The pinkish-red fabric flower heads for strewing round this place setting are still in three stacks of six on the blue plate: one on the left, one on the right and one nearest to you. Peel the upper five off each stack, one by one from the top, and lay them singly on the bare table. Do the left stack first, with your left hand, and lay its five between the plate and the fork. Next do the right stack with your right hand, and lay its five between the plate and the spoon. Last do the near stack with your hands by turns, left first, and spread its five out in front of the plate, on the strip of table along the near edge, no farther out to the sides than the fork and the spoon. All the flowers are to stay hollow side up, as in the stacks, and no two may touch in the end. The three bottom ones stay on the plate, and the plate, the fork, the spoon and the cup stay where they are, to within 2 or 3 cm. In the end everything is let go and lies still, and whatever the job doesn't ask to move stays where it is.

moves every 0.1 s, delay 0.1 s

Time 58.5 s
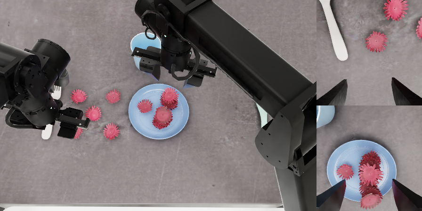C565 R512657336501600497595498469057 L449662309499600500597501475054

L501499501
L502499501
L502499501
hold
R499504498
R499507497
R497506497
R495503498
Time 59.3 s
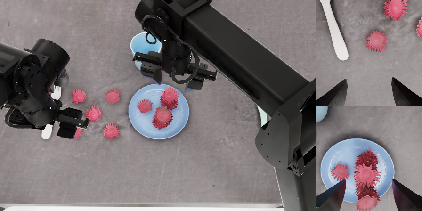C565 R513660335503600495595496469057 L448661309500600500597501474054

R495503498
R496504498
R496503499
R497500500
R497498501
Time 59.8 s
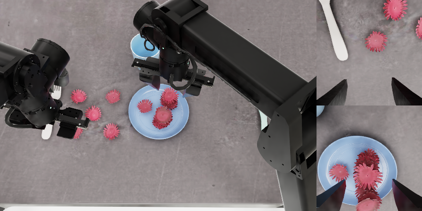C565 R512662333503600495595496470057 L449661309500600500597500474054

R498497501
R498496501
R498496501
R498497500
R498497500
R499498500
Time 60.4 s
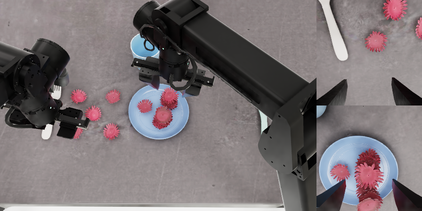C565 R511662334502600496595497469057 L449661309500600500597500474054

hold
hold
R499505501
R499510501
R499514501
R499515501
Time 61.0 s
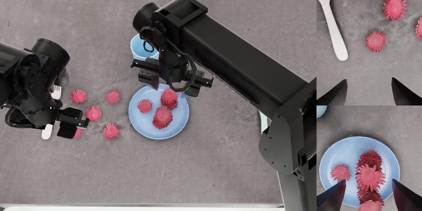C565 R511664334502600496595497469057 L449661309500600500597500474054

R499510501500500500474
R499505501500500500474
R500503500499500499487
R500503499499500499493
R500502499499500499493
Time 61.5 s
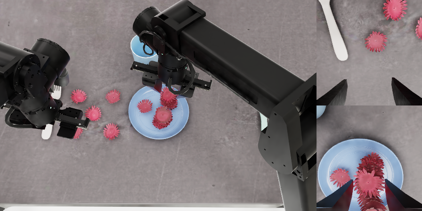C565 R511666334501600497595498469038 L449661309500600500597500474054

R500502499499500500493
R501496500
R500491500
R500483499
R501478499
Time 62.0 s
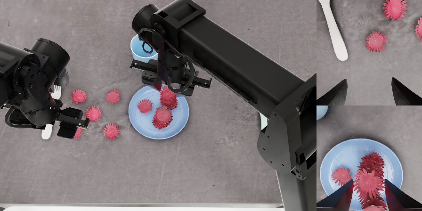C565 R510664335501600497595498469038 L449661309500600500597500474054

R501485498
R502495498499500499504
R501501498
R500500499500500500490
hold
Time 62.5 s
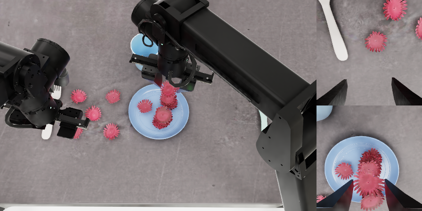C565 R511659334502600497595498469037 L449661309500600500597500474054

R500500500500500500504
R511501501
R522502503500501500500
R532502507500502500500
R535502509501503501500
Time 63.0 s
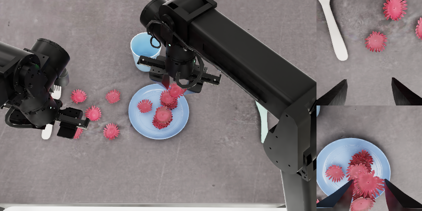C565 R518661335503600495594496467037 L449661309500600500597500474054

R536502507
R536502507502502501500
R535502507501503501500
R536503508501503501500
R536505507501503501500
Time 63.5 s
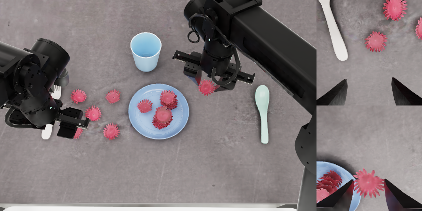C565 R537663337502600495592496461037 L449661309500600500597500474054

R535507507501503501500
R533508507501502501500
R528516506501502501500
R521520505502503501500
R515520505502502501500
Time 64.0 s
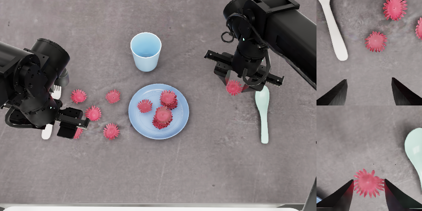C565 R551668339502600494589496456037 L449661309500600500597500474054

R508511505
R503510504
R501513502501500501500
R502514502
R501511502501501501500
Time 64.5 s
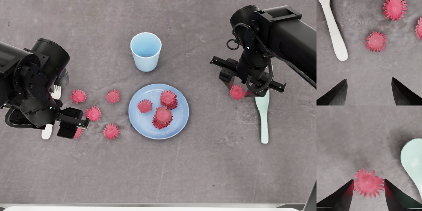C565 R555676340502600496589497454037 L449661309500600500597500474054

R500508502
R500507502
R500508502
R500508501
R500507501
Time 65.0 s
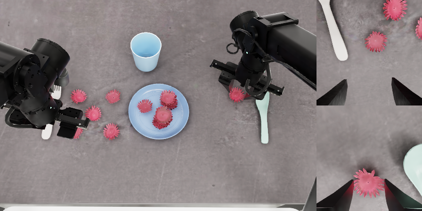C565 R555679340501600496588497453037 L449661309500600500597500474054

R499505501500500501514
R499503501500500501512
R500502501500500501506
hold
hold
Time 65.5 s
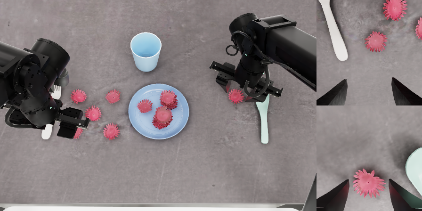C565 R555681340501600496588497453048 L449661309500600500597500474054

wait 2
R499489500
R499477499
R492460498500499500500
R485449497500497500500
R473464493499496500500
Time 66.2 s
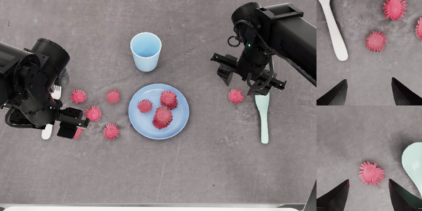C565 R553671342500600497589498454048 L449661309500600500597500474054

R467482490498497500500
R464493489498497499500
R477495494
R477496495500499500506
R472497495500498500505
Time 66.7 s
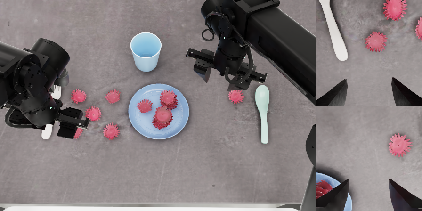C565 R539663339501600497592498460049 L449661309500600500597500474054

R462497493500496500500
R475498495
R477498495499499499500
R475498496499499499500
R472498494500497499500
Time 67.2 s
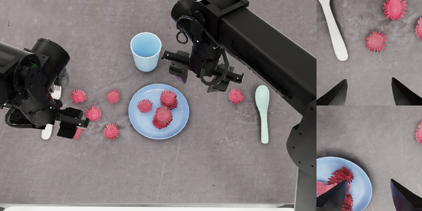C565 R523662337501600497594498465053 L449661309500600500597500474054

R482498495
R487500497500499499500
R488501498
R488501497500499499500
R490500498
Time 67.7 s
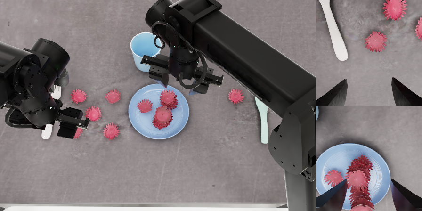C565 R515663335501600497595498468053 L449661309500600500597500474054

R492500498
R496500499500499499500
R497502499
R496504499
R495505499
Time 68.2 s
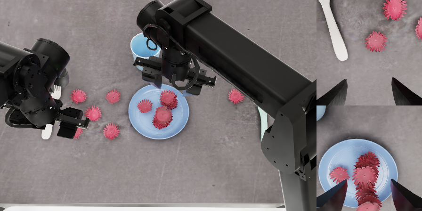C565 R512663334501600496595498469053 L449661309500600500597500474054

R496504499
R498502500
hold
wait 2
R499506500500501499505
R498511500500501500505
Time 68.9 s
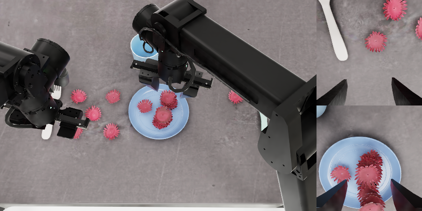C565 R511665334502600496595497469055 L449661309500600500597500474054

R498513500
R498513501
R498508501501500500473
R499503500500500500473
R500499500500500500486
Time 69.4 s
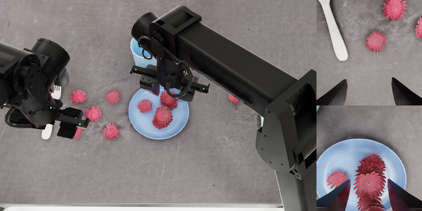C565 R510670334502600496595497469037 L449661309500600500597500474054

R500499501500500500494
R500499501500500500494
R500499501500500500495
R500494500500500500505
R501489500
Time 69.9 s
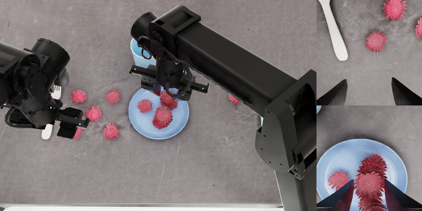C565 R510669334501600497595498469036 L449661309500600500597500474054

R501482500
R501477499
R502485499
R502495498
R502499498
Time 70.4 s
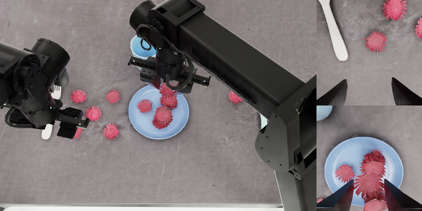C565 R510662334501600497595498469036 L449661309500600500597500474054

hold
hold
R511502502
R522504506
R531506511
R533507512
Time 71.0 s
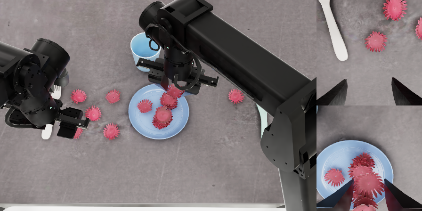C565 R516664335503600495595496468036 L449661309500600500597500474054

R533508512
R529513511
R524517509502498501500
R518517508502498501500
R509509506
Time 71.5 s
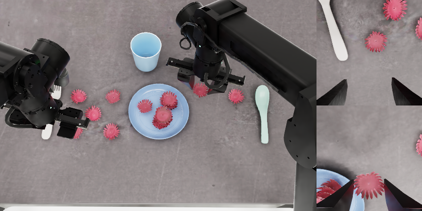C565 R531671339503600494595496468036 L449661309500600500597500474054

R504508505
R502510503
R502512503
R502511503
R501509502
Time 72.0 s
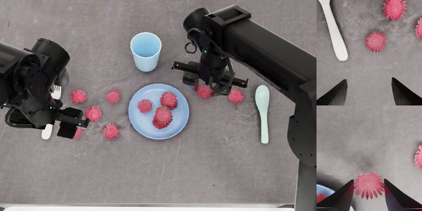C565 R533676340502600496595497468036 L449661309500600500597500474054

R501508502
R500507502
R500508501
R500507501
R499505501500500501514
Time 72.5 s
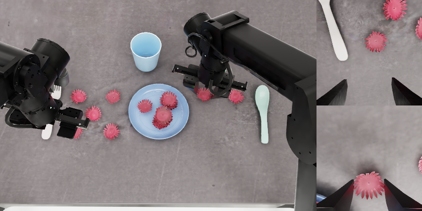C565 R534680340502600496595497469036 L449661309500600500597500474054

R499504501500500501513
R499502501500500501508
R499501500
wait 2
R499489500
R499476500
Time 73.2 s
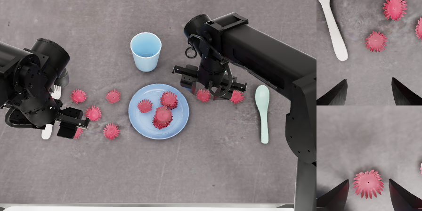C565 R534680341502600496595497468049 L449661309500600500597500474054

R487462496500499500505
R475456492500499500505
R466470486499500500505
R468486485
R474496488
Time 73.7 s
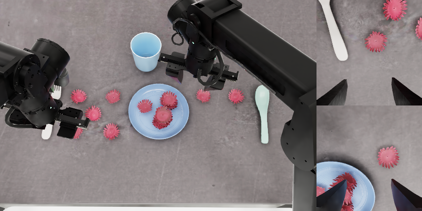C565 R524666339501600498595499470055 L449661309500600500597500474054

R483498493
R486498494
R487500495
R486501495
R488501495
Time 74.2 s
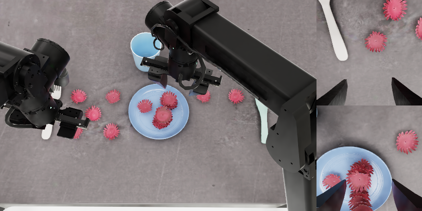C565 R515665336501600497595498469055 L449661309500600500597500474054

R491500496
R494500497
R495502497
R494503497
R493505497
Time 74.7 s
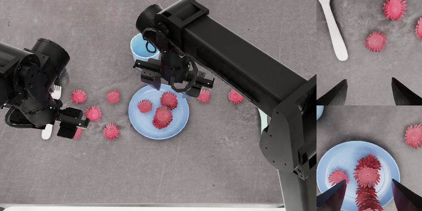C565 R512666334501600496595498469055 L449661309500600500597500474054

R494504498
R497502499
hold
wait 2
R500506500
R501511501
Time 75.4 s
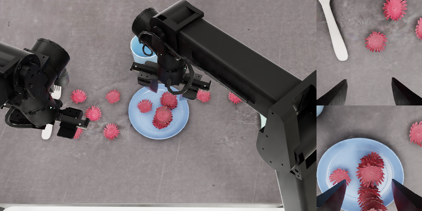C565 R511668334502600496595497469055 L449661309500600500597500474054

R501513502
R501513502
R500508501501500500475
R500503501501499500475
R500500501501499500487
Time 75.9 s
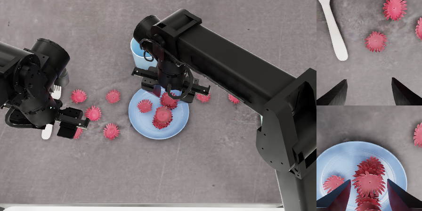C565 R511672334502600496595497469040 L449661309500600500597500474054

R500500501500500500494
R500499501500500500494
R500499500500500500495
R500494500500500500505
R500489501
R500482500
R501477499
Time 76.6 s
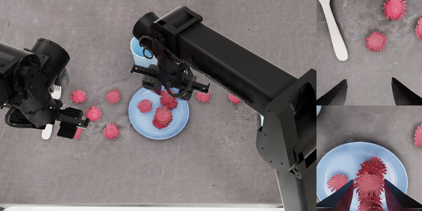C565 R510669335501600497595498469036 L449661309500600500597500474054

R502485498
R502494497
R502499498
hold
hold
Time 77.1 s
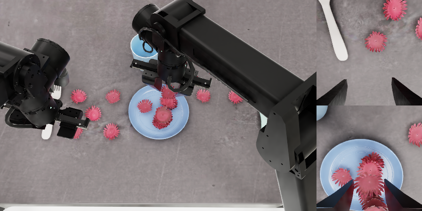C565 R511665335501600497595498469036 L449661309500600500597500474054

R511500496
R520501492
R529502491
R532502490
R532503490
R531503491
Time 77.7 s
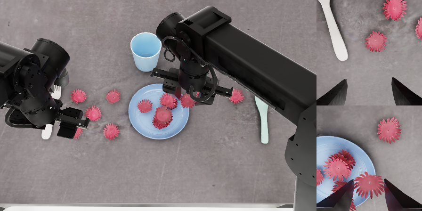C565 R525666328502600495595496468036 L449661309500600500597500474054

R532503490
R532502490
R532503490
R533504489
R532504489
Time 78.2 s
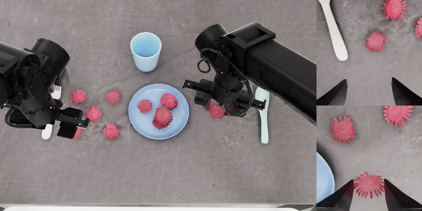C565 R540668323502600495595497468036 L449661309500600500597500474054

R529508491
R524512493
R520512494
R511506498
R505508500
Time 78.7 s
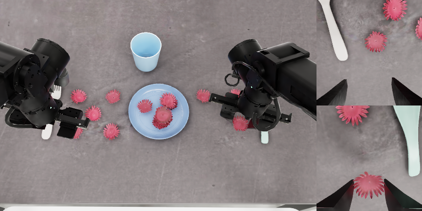C565 R553673318502600495595497468036 L449661309500600500597500474054

R503511501
R503511500
R502509501
R502507501
R501507502
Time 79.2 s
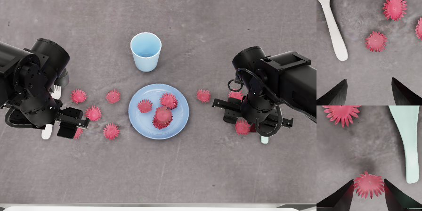C565 R555677317502600496595497468036 L449661309500600500597500474054

R500507501
R499508501
R499506501
R499504502501500501514
R499503502501500501513
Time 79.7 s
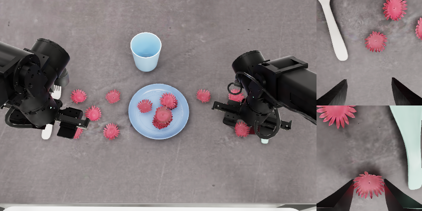C565 R555680317501600496595497469041 L449661309500600500597500474054

R499502501501499500508
hold
hold
hold
R499488501
R500477501
